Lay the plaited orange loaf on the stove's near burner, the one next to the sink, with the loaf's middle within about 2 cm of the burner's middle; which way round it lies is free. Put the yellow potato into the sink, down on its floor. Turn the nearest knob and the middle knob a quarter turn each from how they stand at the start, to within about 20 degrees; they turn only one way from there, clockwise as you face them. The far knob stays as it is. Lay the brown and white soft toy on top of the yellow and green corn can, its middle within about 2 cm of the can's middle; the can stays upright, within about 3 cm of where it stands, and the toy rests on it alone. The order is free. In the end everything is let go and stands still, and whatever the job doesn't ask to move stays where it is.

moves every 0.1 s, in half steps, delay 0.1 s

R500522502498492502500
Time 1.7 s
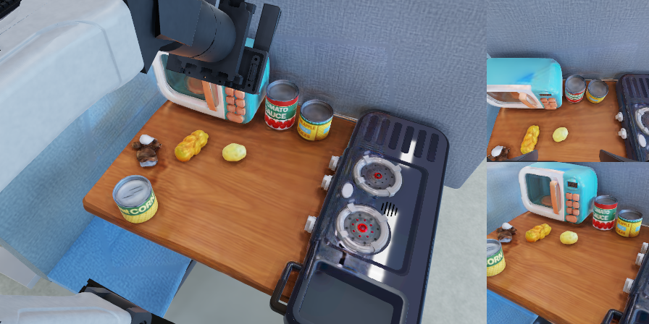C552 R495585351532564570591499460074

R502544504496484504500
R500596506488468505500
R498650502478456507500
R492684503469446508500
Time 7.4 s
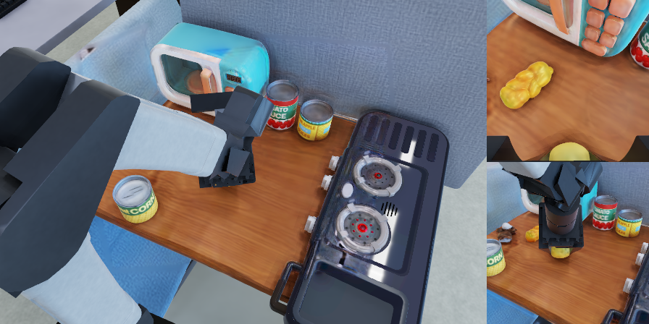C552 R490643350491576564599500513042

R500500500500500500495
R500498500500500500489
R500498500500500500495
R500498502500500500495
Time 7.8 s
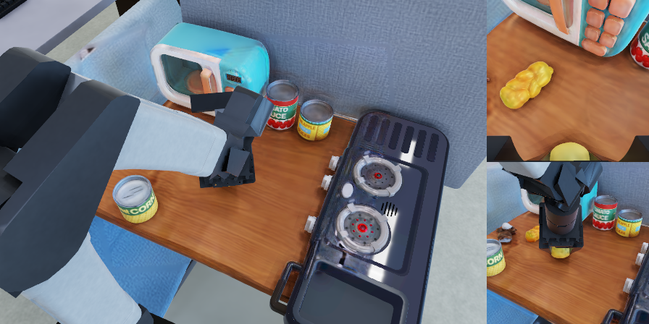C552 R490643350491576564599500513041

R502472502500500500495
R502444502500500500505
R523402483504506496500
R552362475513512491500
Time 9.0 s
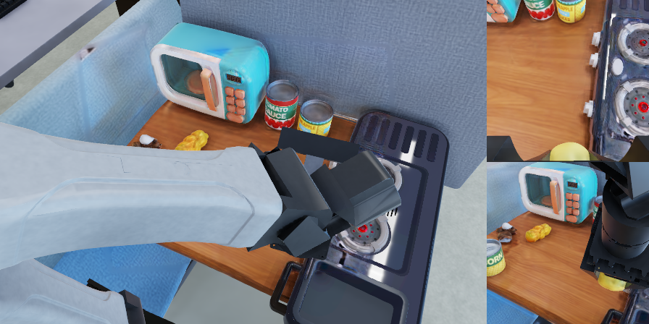C552 R523626304517579559594505466041

R607504394507518486500
R592532408505514486500
R557554449505504490500
R531560478504498492500
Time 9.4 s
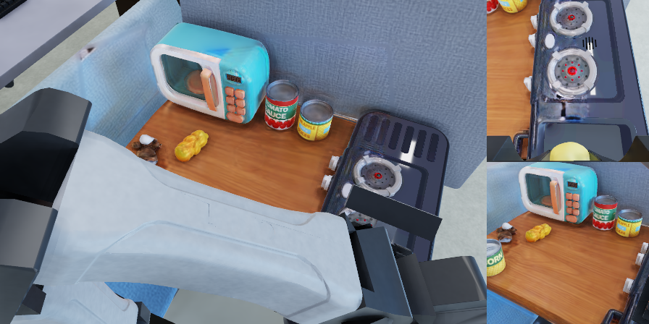C552 R535631290526578557590503456041

R510550499504494492500
R494550502504496500500
R492532500
R496516500
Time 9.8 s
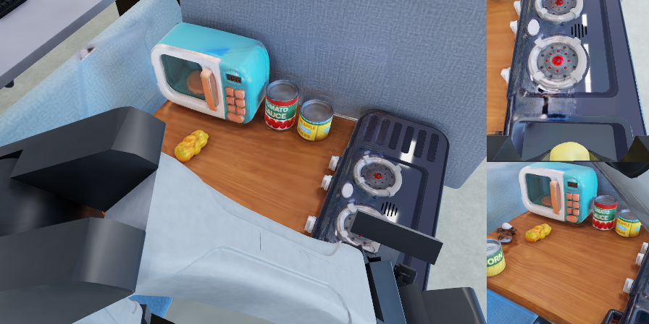C552 R536638290527577558590501457041

R498506500
R500504500
R498504500
R498504500
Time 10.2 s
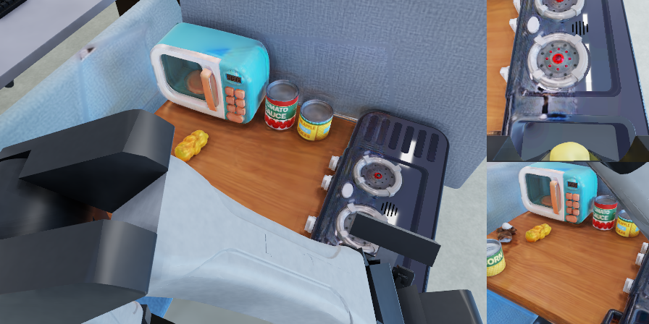C552 R537639290527577558591501457041

R498504498
hold
hold
hold
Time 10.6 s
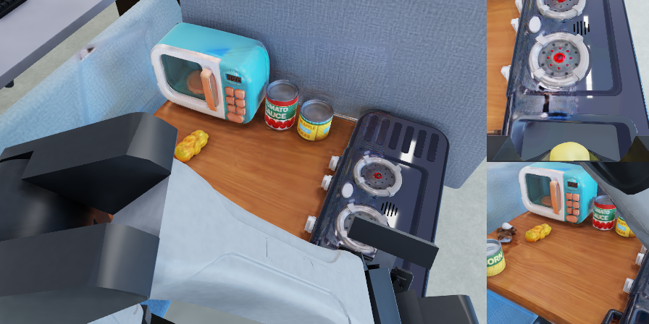C552 R536639290527576559591501458041

hold
R500500500500500500520
R500500500500500500520
R500500500500500500512
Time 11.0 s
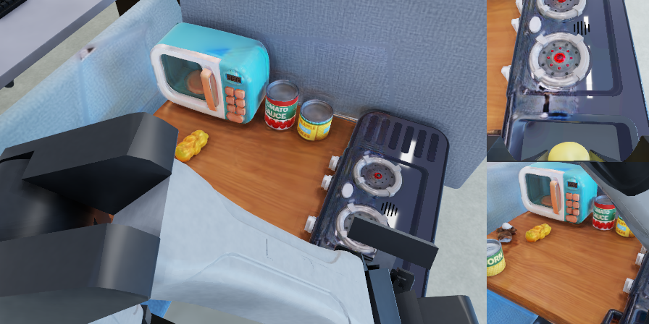C552 R536639290527576559591501458063

hold
hold
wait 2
R498474498
R498450496
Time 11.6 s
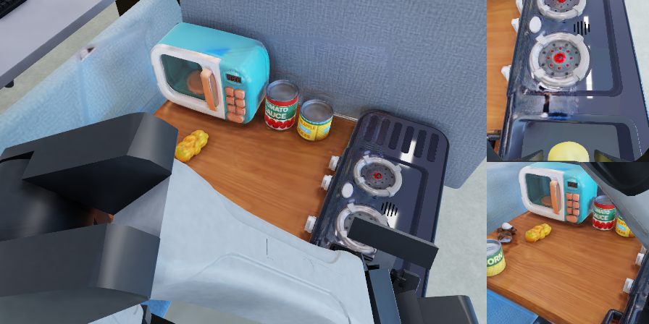C552 R536639290526576559591502458061

R498398496500498496500
R514344497499496486500
R490358537491478479500
R453402575487462479500
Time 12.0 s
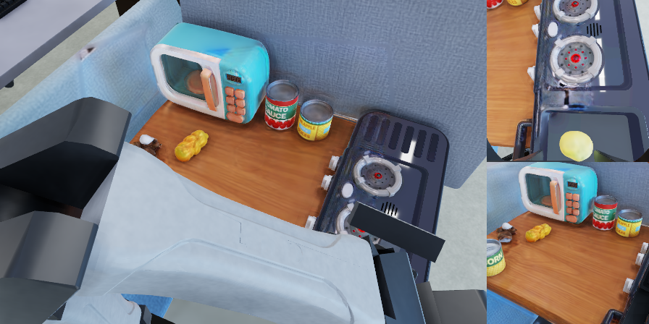C552 R531625290521578559591507460061

R405454606481448491500
R387480607476448497500
R379492601472452496500
R380494595472456496500
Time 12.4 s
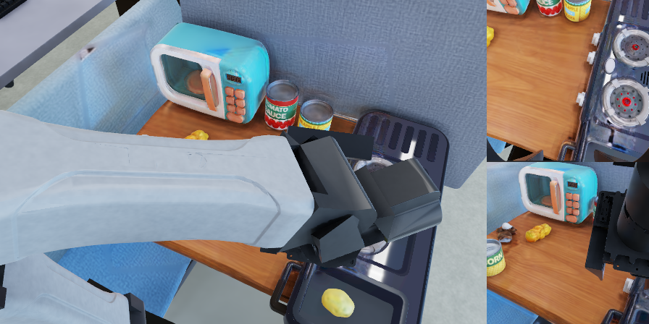C552 R513620311502583556600502494061

R380492593472458496500
R382494591472462494500
R384492593473464490500
R392488597473464488500
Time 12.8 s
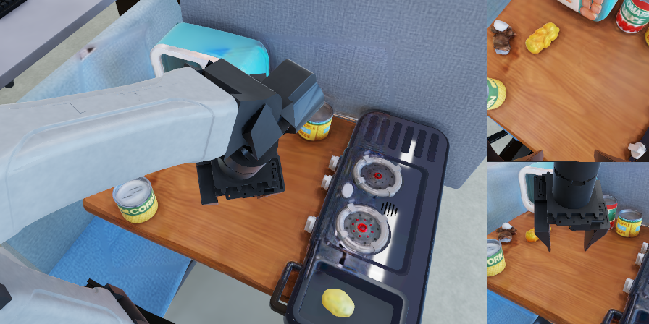C552 R487621330484590540595503530061

R399484604477466485500
R401482608479466483500
R399482610481464481500
R397482614485462481500
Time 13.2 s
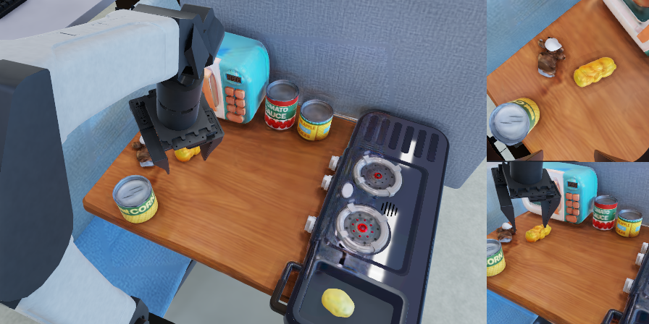C552 R469622346480595523585505553061

R412498601489466481500
R426512590493470482500
R461524554497484486500
R486528529501494488500
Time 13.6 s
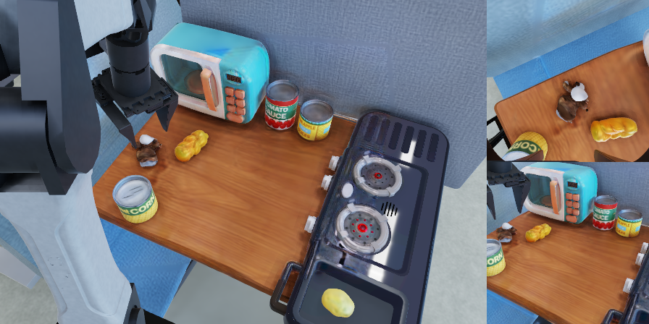C552 R454626359482598512573505569061

R499510516504500492500
R504502506502502494500
R502502498498502494500
hold
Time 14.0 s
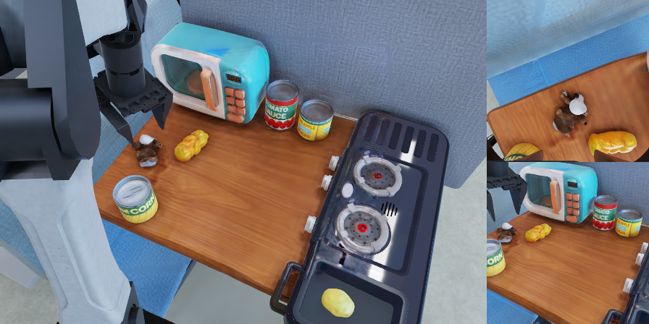C552 R454627362483598514572502569061

R498516500498508496509
R494532502498514496509
R490558501498518496505
R484574499496520496500
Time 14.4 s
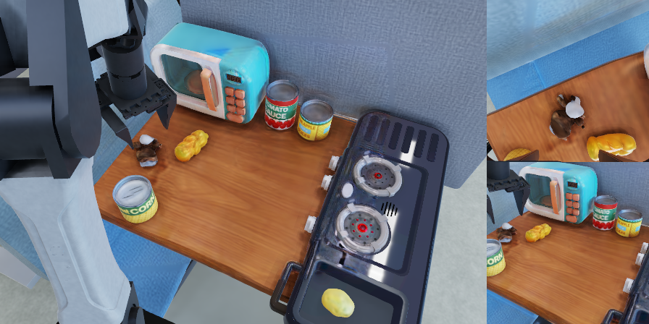C552 R454631363485597517575500566071

R482570495494516498500
R484558495494512498500
R490540497496508498500
R492528501
